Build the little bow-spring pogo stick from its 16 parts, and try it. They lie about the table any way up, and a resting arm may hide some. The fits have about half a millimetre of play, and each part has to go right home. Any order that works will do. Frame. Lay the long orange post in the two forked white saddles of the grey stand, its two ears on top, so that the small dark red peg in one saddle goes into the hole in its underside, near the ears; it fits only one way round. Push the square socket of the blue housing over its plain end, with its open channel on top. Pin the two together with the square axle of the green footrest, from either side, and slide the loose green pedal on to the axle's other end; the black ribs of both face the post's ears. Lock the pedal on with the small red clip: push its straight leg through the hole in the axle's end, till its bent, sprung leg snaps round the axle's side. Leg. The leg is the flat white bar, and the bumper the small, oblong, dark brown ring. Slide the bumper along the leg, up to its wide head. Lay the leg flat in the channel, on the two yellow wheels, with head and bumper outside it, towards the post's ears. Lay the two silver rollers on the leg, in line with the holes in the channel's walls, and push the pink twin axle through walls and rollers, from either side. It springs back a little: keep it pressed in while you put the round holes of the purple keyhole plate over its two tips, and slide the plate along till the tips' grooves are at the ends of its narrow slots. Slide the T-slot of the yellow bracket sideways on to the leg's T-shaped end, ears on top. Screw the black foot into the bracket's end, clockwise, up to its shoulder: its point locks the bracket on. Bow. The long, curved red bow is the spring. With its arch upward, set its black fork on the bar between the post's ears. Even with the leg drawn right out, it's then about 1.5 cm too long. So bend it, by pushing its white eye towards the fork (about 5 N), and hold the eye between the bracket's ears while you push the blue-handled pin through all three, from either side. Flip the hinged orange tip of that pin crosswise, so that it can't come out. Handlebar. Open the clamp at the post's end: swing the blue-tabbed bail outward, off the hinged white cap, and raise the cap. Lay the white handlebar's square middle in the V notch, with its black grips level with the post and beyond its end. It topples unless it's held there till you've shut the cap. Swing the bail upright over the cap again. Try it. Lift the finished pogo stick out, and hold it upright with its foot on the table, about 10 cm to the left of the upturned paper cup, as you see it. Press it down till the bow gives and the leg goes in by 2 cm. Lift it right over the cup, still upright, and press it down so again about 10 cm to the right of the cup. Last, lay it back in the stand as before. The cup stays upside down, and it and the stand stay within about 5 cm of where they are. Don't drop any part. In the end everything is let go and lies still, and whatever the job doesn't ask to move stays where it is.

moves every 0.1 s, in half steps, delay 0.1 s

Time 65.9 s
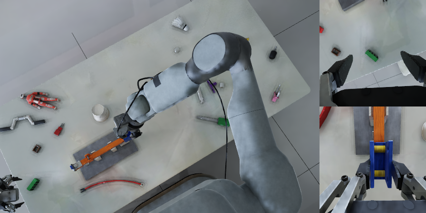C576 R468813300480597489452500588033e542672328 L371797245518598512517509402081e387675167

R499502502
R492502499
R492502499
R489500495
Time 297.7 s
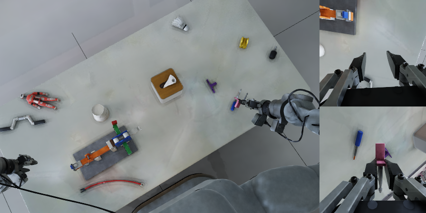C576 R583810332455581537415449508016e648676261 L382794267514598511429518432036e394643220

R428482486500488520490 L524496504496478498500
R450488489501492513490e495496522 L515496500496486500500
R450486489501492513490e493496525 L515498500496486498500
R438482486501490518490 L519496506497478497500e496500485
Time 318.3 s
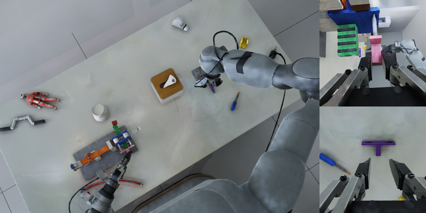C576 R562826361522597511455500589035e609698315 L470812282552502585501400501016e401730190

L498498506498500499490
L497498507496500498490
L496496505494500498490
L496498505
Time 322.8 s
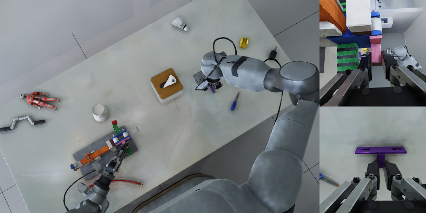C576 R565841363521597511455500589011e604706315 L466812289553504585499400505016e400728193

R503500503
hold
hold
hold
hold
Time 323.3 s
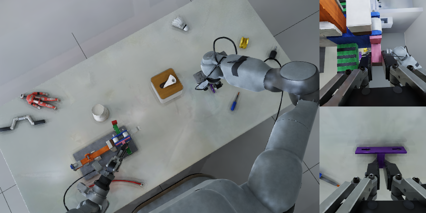C576 R566841363522597511455500589011e605704315 L466812289553504585499400505016e400728193

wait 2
R494452498
R491406496500498500490
R461390494504486502490
R436402477501476503490
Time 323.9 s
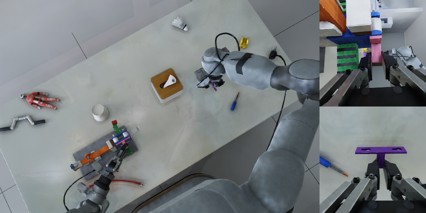C576 R564826363522597513452499588011e608699315 L466812289553504585499400505016e400728193

R415424459497468501490
R411436459499464502490
R418456458499468502490
R429468463500472500490
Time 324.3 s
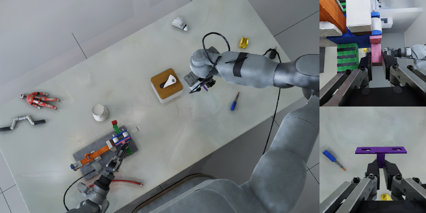C576 R547813355518597516434499575011e607694317 L466812289553504585499400505016e400728193

R438476467498474499490
R459484478498482499490
R460486481500482500490
R449486472500478500490e478506510
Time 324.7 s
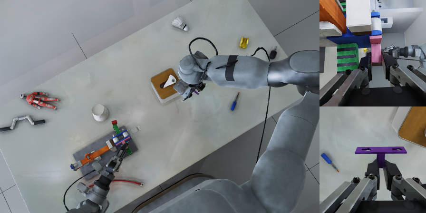C576 R537809351515597518423500564011e603693319 L466812289553504585499400505016e400728193

R434482465498474499490e469506515
R457488479499484502490
R455488483501484503490
R446486479500478500490
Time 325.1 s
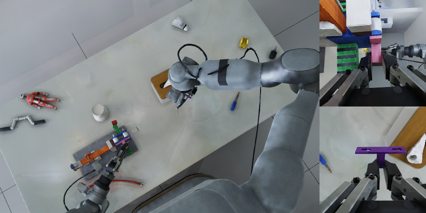C576 R527807346513597520415500553012e598694322 L466812289553504585499400505016e400728193

R429484467498472499490
R435488468500474500490
R437490469500474500490
R440492468498472499490
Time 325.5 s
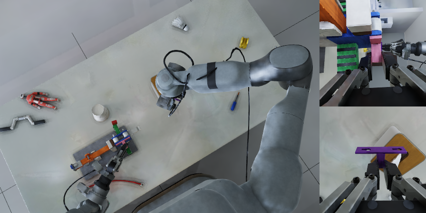C576 R513804339508597521407500536012e589693325 L466812289553504585499400505016e400728193

R437492469500472500490e444484519
R439494469501474498490e440482518
R441494470501474498490
R440496472500474500490
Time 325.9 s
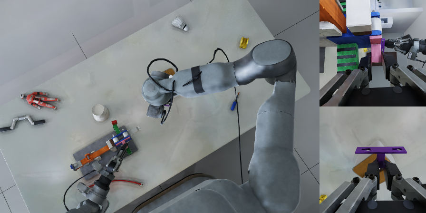C576 R499802333504597522401500517012e578692328 L466812289553504585499400505016e400728193

R440496472500474500490
R440498472501474498490e437484510
R440500472501474498490e433482508
R441500475501474498490
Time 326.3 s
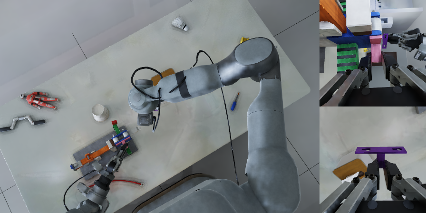C576 R485802326499597522400500497012e566691330 L466812290553504585499400505016e400728193

R443500475501476498490
R439502476500476500490
R439504474500474500490
R439504474501474498490
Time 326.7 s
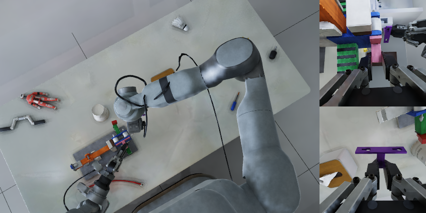C576 R472802320495598521402499478012e554691329 L466812290553504585499400505016e400728193

R439508474501474498490e436494492
R440512476500476500490e441496490
R451510481501480498490
R468508488501486498490
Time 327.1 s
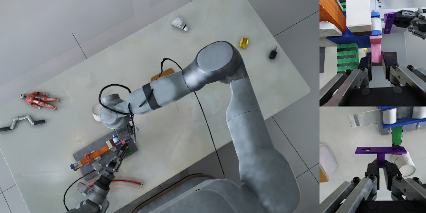C576 R460803314491598520408500461012e543691327 L466812290553504585499400505016e400728193

R480518491500490500490
R488526493501492498490
R491528490501494498490
R492522492500494500490e494528493
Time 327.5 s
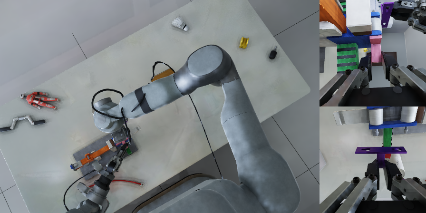C576 R455807311490598519410499456012e538693326 L466812290553504585499400505016e400728193

R497518497e501528494
R494514493500498500490
R491510496
R490510493500496500490
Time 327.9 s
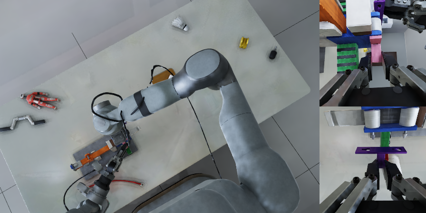C576 R454810310489598519412500453012e537697325 L466812290553504585499400505016e400728193

R493512495
R497510497501496498490e502522494
R503508499e506520496
hold
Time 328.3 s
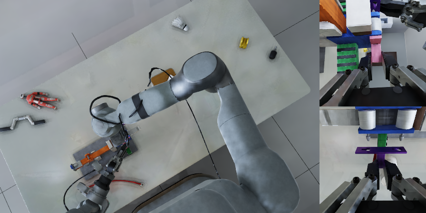C576 R453812309490598519413500450012e536699324 L466812290553504585499400505016e400728193

R500498504
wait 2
R503500499
R504500495501502503490
R504500491503500503490
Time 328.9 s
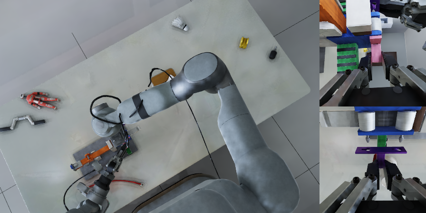C576 R453811310489597520413500451012e537700324 L466812290553504585499400505016e400728193

R506502487
R508504486
R511506490e507514499
R513506490e508516497
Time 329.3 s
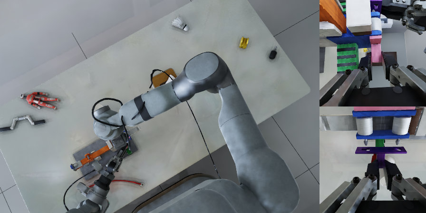C576 R454811308488597521413500451012e538701324 L466812290553504585499400505016e400728193

R506502487
R503500488
R504500491
R505500489
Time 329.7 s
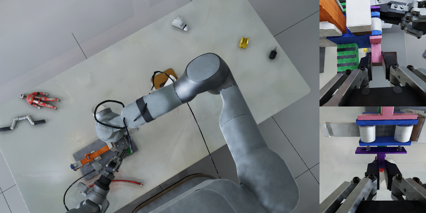C576 R455811306488597520413500451012e539702324 L466812290553504585499400505016e400728193

R507500488
R506502487
R505502489
R505502489
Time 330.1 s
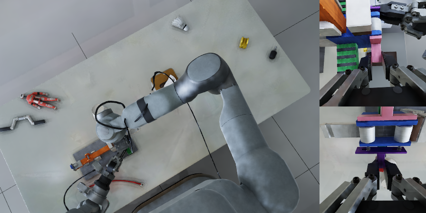C576 R455811306488597521413500451012e539702324 L466811290553504585499400505016e400728193

R505502489
R505502489
R505502489
R505502489
R505502489
R505502489
R504502491
R504502491
R505502489
R504502491
R501504494
R498504499
R498504499
R497502501
R500502496
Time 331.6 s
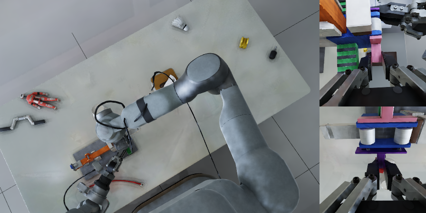C576 R455812306488597520413500451012e539702324 L466811290553504585499400505016e400728193

R501502494
R502502494
R502502494
R502502496
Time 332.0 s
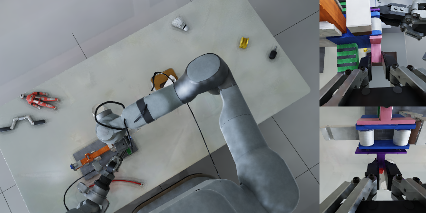C576 R455812305488597520413500451012e539703324 L466811290553504585499400505016e400728193

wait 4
R500504500
R498506499
R496504498
R495502496
